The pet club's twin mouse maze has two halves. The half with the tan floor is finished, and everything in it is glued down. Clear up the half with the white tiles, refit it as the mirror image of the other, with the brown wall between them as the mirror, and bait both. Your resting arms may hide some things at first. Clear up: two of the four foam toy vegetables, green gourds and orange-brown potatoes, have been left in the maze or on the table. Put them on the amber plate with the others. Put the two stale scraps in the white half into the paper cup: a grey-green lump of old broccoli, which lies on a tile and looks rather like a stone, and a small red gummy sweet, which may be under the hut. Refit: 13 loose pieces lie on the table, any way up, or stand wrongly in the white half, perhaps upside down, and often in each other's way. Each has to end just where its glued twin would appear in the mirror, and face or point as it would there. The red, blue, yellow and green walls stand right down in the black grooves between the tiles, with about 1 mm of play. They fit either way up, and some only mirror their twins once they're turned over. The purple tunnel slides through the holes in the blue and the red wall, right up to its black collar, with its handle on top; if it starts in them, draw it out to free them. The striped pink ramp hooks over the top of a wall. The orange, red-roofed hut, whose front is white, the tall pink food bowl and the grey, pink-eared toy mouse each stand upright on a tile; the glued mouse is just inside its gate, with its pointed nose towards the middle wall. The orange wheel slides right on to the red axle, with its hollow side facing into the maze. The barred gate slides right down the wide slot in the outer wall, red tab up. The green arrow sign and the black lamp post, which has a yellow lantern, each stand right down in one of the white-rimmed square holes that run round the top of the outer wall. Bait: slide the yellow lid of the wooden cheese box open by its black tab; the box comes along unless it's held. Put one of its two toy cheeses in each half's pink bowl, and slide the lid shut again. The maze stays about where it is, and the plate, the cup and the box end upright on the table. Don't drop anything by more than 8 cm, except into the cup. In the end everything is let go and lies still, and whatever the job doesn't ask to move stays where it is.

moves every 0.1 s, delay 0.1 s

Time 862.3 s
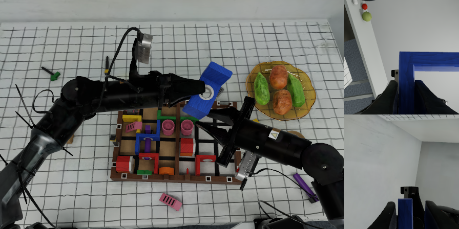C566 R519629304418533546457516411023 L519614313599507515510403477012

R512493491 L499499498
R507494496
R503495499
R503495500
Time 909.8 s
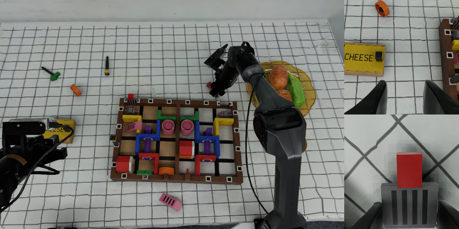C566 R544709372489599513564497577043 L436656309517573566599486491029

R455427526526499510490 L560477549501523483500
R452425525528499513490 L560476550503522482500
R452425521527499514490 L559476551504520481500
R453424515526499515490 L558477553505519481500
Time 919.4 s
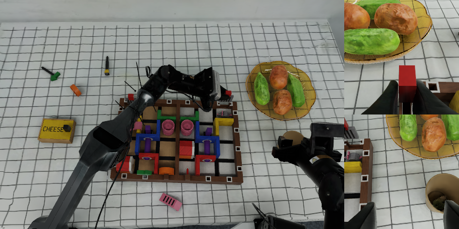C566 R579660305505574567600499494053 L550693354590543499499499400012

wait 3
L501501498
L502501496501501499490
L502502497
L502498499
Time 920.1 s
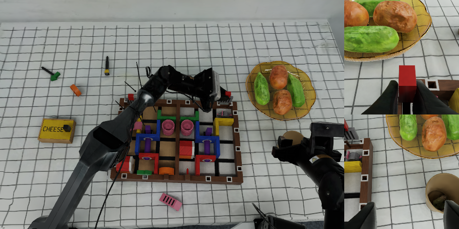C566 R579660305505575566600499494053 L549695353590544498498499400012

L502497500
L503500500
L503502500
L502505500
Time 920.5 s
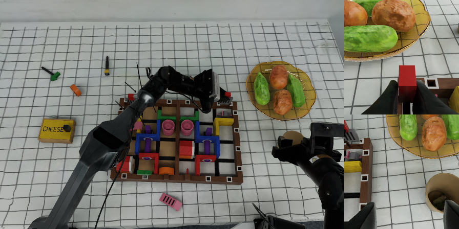C566 R579660305505575566600499494053 L550695353590544498497500400012

L502509500
L502510500
L502510501
L502510501
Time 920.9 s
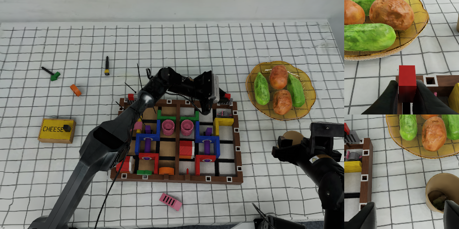C566 R579660305505575566600499494053 L550697353590543497496501400012

L502512501
L502514501
L502517501
L501517501
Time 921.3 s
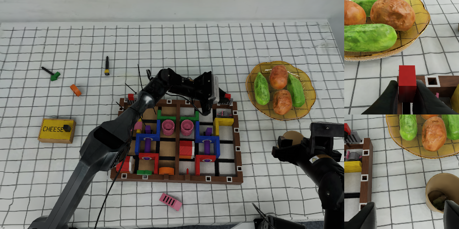C566 R579660305505575566600499494053 L550698353591542498497501400012

L500518501
L500516501
L500514501
L500512501
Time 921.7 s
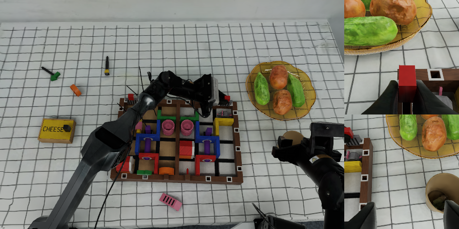C566 R579660305505575566600499494053 L550702353590543498497501400012

L500509501
L500507501
L500506501
L500505501
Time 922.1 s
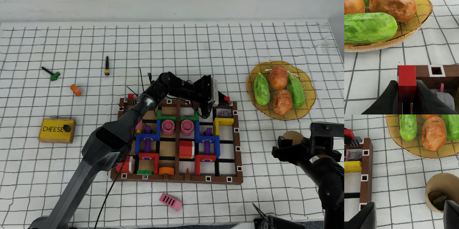C566 R579660305505575566600499494053 L550703353590543498497501400012

L500505500
L500504501
L500502501
hold
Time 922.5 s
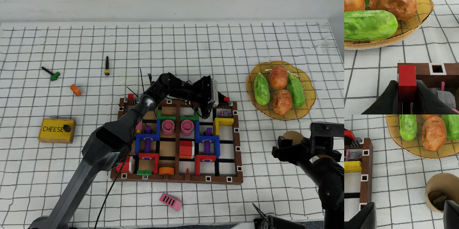C566 R579660305505575566600499494053 L550704353590543498497500400012

hold
L500501500500499500514
L500501500500499500513
L500501500500500500511
L501496500
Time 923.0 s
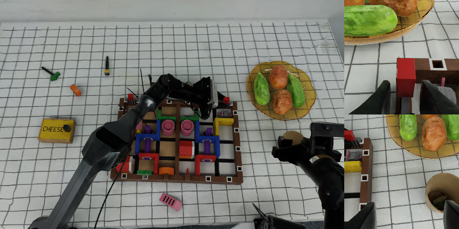C566 R579660305505575566600499494053 L550705353590543498498500400024

L501494500
L501496499
L500497499
L500497499
L500498499
L500498499
hold
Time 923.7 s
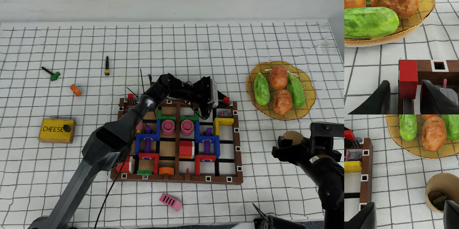C566 R579660305505575566600499494053 L550705354590543498498501400024

hold
hold
hold
R485507507498493501487 L489494501
R471514514495487502487 L479490501
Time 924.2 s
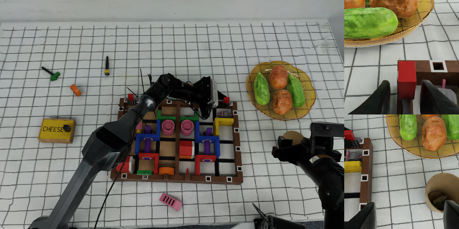C566 R578661305504575566600499496048 L550705353590543498498499400024

R450522518493480502493 L475475503500499501500
R438527518492476501500 L475462507500497502500
R430529511492474500500 L464453510497492505500
R427529504493474499500 L452452511495488510500
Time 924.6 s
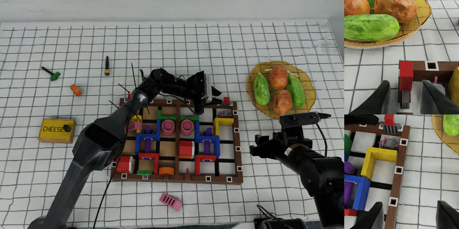C566 R556671310484582555597502526041 L540691354589545501502497400024

R426528493494475498500 L440456510493484512500
R427527486495475497500 L434459509493482513500
R430527476496475497500 L431463503493481513500
R433527469497475497500 L430465500493480512500
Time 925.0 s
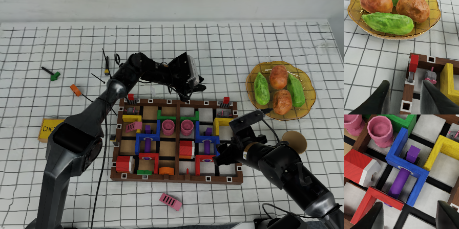C566 R532681303473587541585501553041 L520675356582556513522491403024

R437527460498475497500 L428469494494478512500
R440525455498476498500 L427471491494477511500
R446526449499476497500 L427475486495476511500
R450527445499476497500 L427477484495476510500
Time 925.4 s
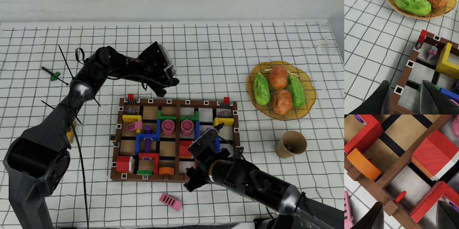C566 R515690290467589531568501573041 L500664351572565524542487410024

R460535447500479498500 L426481480496475510500
R468542452500481498500 L426484477496474509500
R481543468500488500500 L427488472497473508500
R491541483500494500500 L427491469498472508500
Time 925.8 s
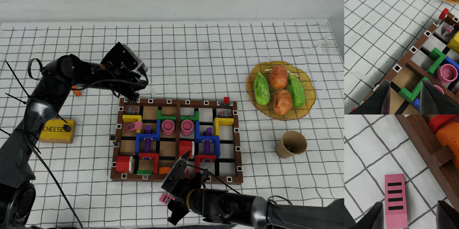C566 R504703273464591522550499586041 L478657341558572538565487426024

R497524494 L429495465499472507500
R498511498 L429498464499471507500
R498501500 L431502461500470506500
R499499499 L432505459501470506500
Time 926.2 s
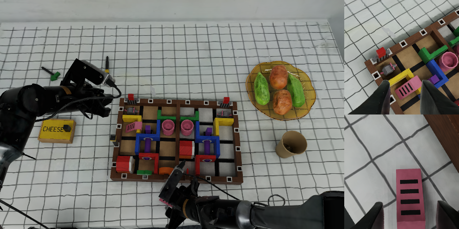C566 R503709272464591522550499586041 L454654325536577552588490453024

L434509456502469506500
L436512456503469506500
L438516455505468505500
L441519455506468504500
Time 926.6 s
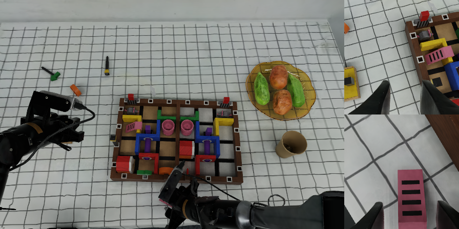C566 R503709272464591522550499587041 L435658307513577562599495485024

L451518464506473504500
L461515472505479503500
L476508486504488503500
L487503496503494503500
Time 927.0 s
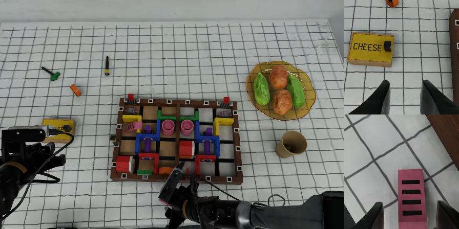C566 R503709272464591522549499587041 L425662298498574567600497506024

L493501502502498503500
L495501503502499503500
L496500503
L496500503
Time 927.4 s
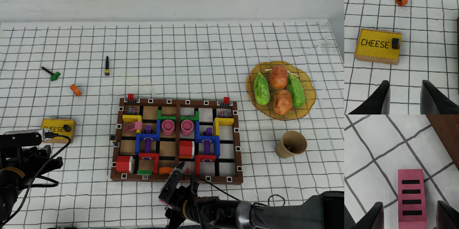C566 R503709272464591522549499587041 L424662297496574567600498508024

L497500503
L498500502
hold
hold
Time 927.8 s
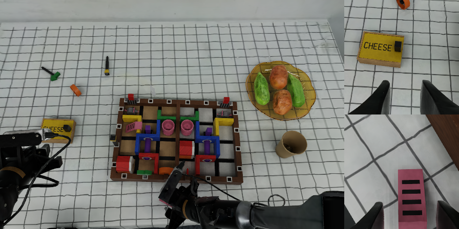C566 R503709272464591522549499587041 L424662298495573568600499509024

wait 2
R499507502500499501500
R498515504
R495519505
R493522505
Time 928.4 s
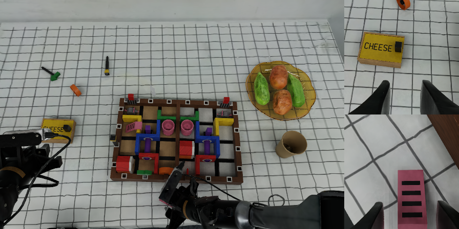C566 R503713273462590522548499588041 L424662298495573568600499508024

R494515504
R497509502
R499505501
R500504501
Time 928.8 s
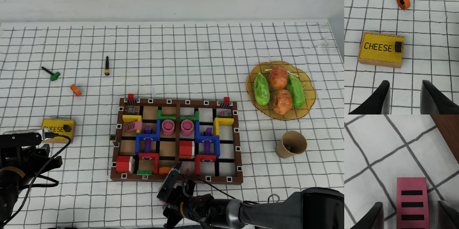C566 R501715273462590522548499588041 L424662298495573568600499508024

R500504501499500500460
R501504501499501500460
R500503500500500500474
R501503500500500499476
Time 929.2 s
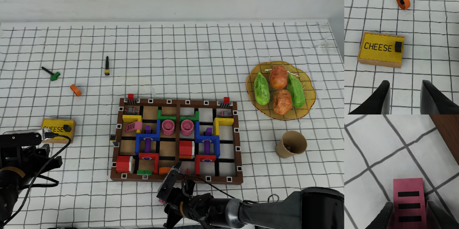C566 R501715273461589522549500587025 L424662298495573568600499508024

R501503500500500499476
R502503499500500499476
R502502499
R502502499
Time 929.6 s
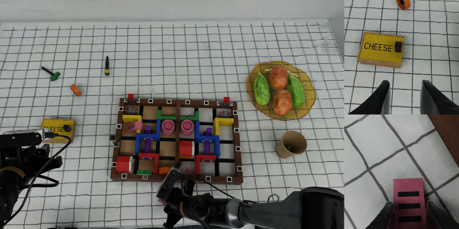C566 R501715274461589522549500587025 L424662298495573568600499508024

R502503499
R502502499
R501502500
R502502500
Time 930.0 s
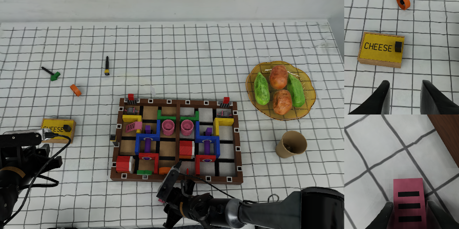C566 R501715274461589522549500587025 L424662298495573568600499508024

R501502499
R502502499
R500489502501501499490
R499476506502501499490
R496454511504503499490
R492432515505505501490
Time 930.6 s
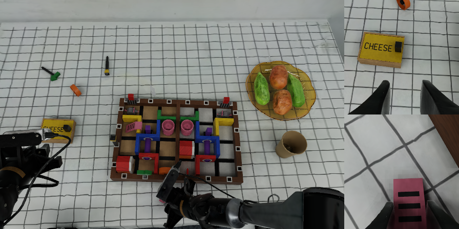C566 R501709275464590524550497587025 L424662298495573568600499508024

R497420514500509502490
R504417510495513502490
R512435514489522503490
R516453520486529504490
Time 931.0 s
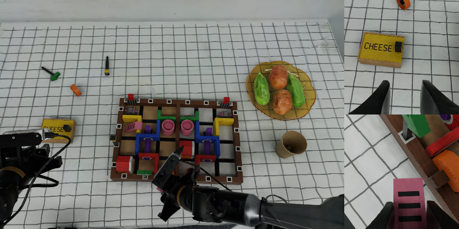C566 R502688280468591526564501576025 L424662298495573568600499508024

R518471527487534505490
R517480530488536505490
R516485531489538506490
R516488532490538506490
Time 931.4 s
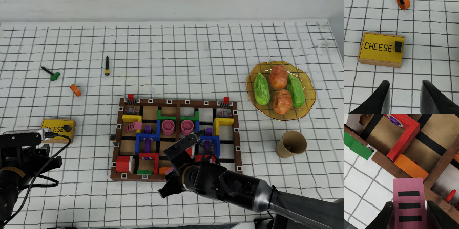C566 R507683289475593525586510550025 L424662298495573568600499508024

R517491532490539506490
R519492532491539505490
R520492531491539506490
R521492531492539506490
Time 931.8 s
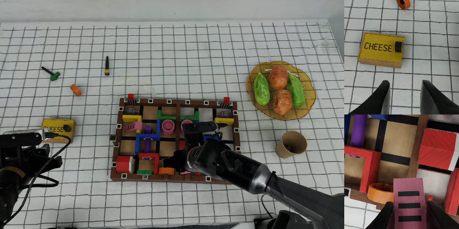C566 R513684300482595524598516508025 L424662298495573568600499508024

R522492530492539506490
R523492529492539506490
R525493527493539506490
R526493526493539506490
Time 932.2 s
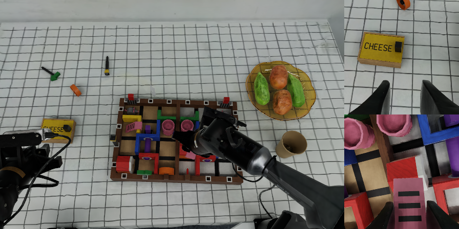C566 R521684310489597522591519464025 L424662298495573568600499508024

R528493525493539506490
R528492525493539506490
R530493523494539506490
R530494522494539506490
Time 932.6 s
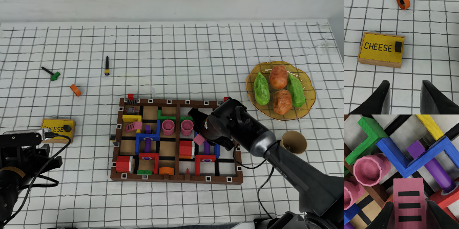C566 R530684319493598519567518428025 L424662298495573568600499508024

R531495521494539505490
R531497520494539505490
R532501518494539505490
R533504517493539505490
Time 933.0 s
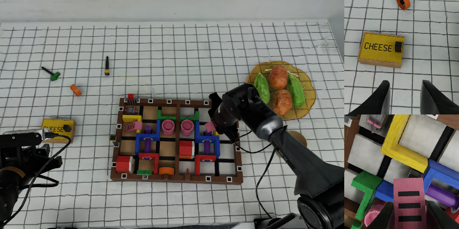C566 R541686326497599514529514405025 L424662298495573568600499508024

R526524513491531502490
R518542509490523500490
R508545503491513499490
R503540500494507500490
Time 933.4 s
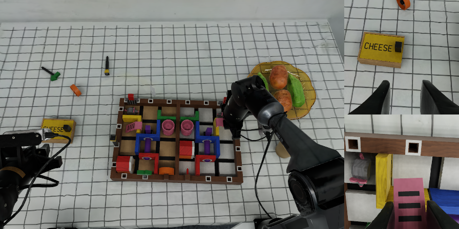C566 R549699329501600501502501400025 L424662298495573568600499508024

R500521500498503501490
R499506501
R499497502
R499495502
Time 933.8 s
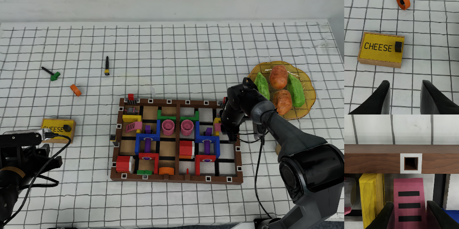C566 R549705329501600499500499400025 L424662298495573568600499508024

R499495502
R499495501
R499495501
R499495501
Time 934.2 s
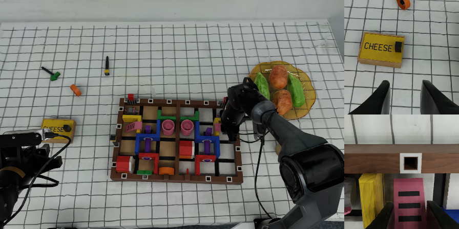C566 R549705329501600499499499400025 L424662298495573568600499508024

R500496501
R500497501
hold
hold
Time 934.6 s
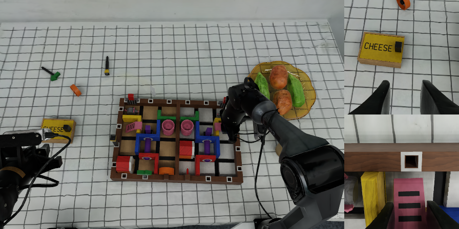C566 R549704329500600500499500400025 L424662298495573568600499508024

hold
R499500500
R498501499499501500490
R498504499
R498507499
R499508499
R499510499
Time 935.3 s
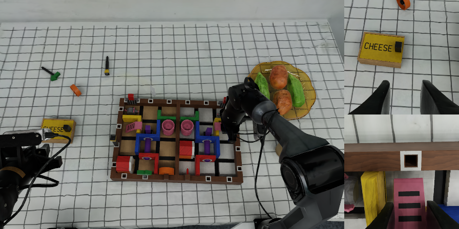C566 R548704329500600500497500400025 L424662298495573568600499508024

R499513499
R499513498
R499512497
R499509497
R500508497
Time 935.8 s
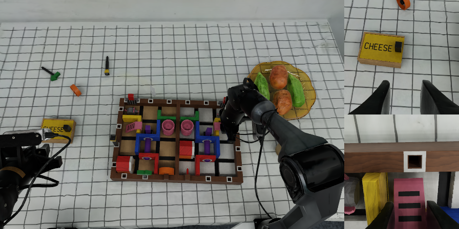C566 R548706330500600501497501400025 L424662298495573568600499508024

R500508496
R500508496
R499507497
R499504498
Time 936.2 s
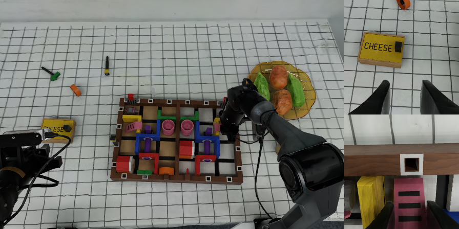C566 R549707329500600499497499400025 L424662298495573568600499508024

hold
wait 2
R500501500500500500514
R500501500500500500509
R500501500500500500507
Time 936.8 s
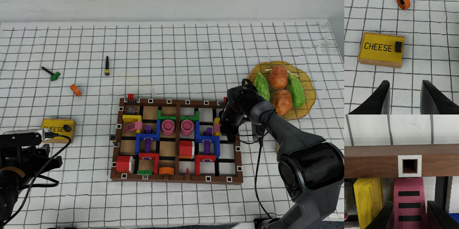C566 R548708329500600499497499400034 L424662298495573568600499508024

hold
hold
hold
hold
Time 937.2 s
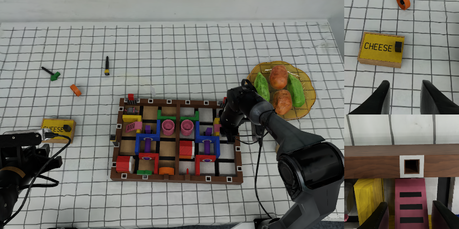C566 R548708329500600499497499400034 L424662298495573568600499508024

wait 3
R500487500
R500475500
R500457500502499501500
R499443501505497502500
R494452499505485501500
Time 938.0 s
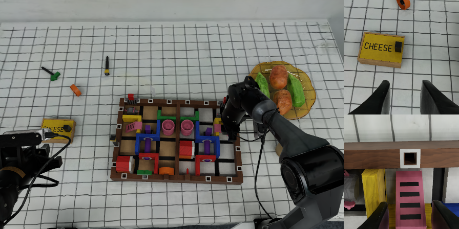C566 R548696330499600502499502400034 L424662298495573568600499508024

R489466497503473500500
R487482496502464498525
R485489496502460498525
R485492496502459498513
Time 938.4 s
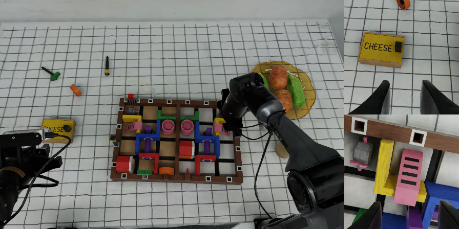C566 R544691328499600502529503404057 L424662298495573568600499508024

R485492497502459498500
R485492497502459498500
R485493497502460498500
R486494497502460498500
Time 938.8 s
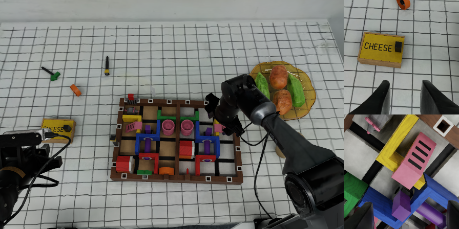C566 R538690326499600503571503430058 L424662298495573568600499508024

R486494497502460497500
R486495497503459497500
R486495497503459497500
R487496497503459497500
